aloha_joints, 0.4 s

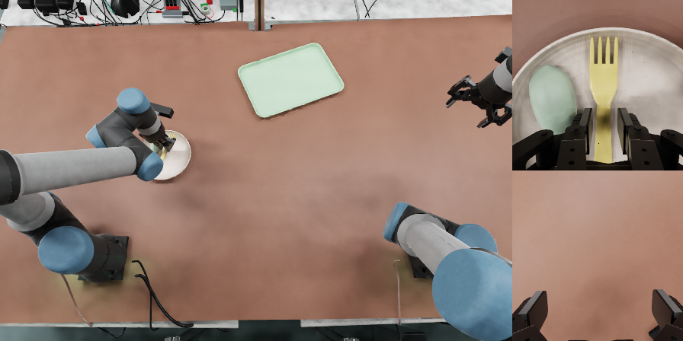R joints -205 -118 116 -90 -89 17, 334 -529 317, 4 1 -100, -66 -75 -3, 85. L joints -221 -82 135 -143 -90 -23, 385 367 41, 0 0 -100, -32 -95 0, 22. Camera -102 21 1029, 37 1 -93, -1 -100 -2
[-3.864, -1.431, 2.355, -2.495, -1.571, -0.402, 0.26, -3.573, -2.051, 2.021, -1.574, -1.550, 0.294, 1.00]

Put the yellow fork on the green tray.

[-3.864, -1.420, 2.358, -2.511, -1.571, -0.402, 0.26, -3.573, -2.051, 2.021, -1.574, -1.550, 0.294, 1.00]
